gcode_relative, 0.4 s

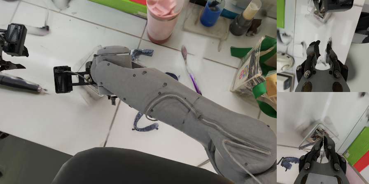R 389 206 54, 14 36 -92, 89 36 27, 2. L 337 377 149, 10 -56 -82, -98 -18 0, 20. Camera 187 16 1004, 18 6 -98, 29 -96 0

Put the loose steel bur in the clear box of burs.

T1 G91 G1 X1.1 Y0.0 Z-4.8 A0.1 B-0.5 C0.0 S13.7
T2 G91 G1 X0.0 Y0.0 Z0.0 A0.0 B0.0 C0.0 S20.3
